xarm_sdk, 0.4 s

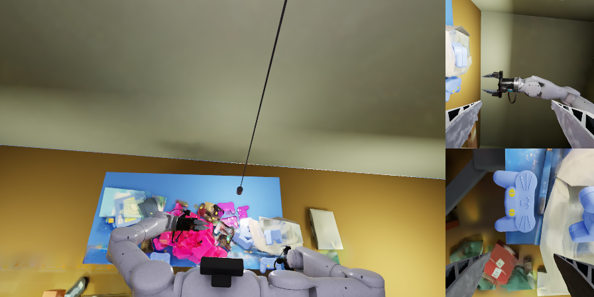R 115 -349 164, 0 1 -100, 100 2 0, 66. L 251 81 326, -5 -100 0, 8 0 100, 77. Camera 55 5 1532, 48 1 -88, 4 -100 1
right.set_servo_cartesian([114.8, -349.2, 163.8, 179.8, -0.8, 90.9])
right.set_gripper_position(681)
left.set_servo_cartesian([250.5, 80.7, 325.9, 89.8, 4.7, -2.7])
left.set_gripper_position(793)

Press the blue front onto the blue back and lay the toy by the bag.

right.set_servo_cartesian([120.6, -370.3, 189.4, 179.6, -0.2, 90.7])
right.set_gripper_position(685)
left.set_servo_cartesian([250.6, 80.6, 325.9, 89.9, 4.7, -2.7])
left.set_gripper_position(801)
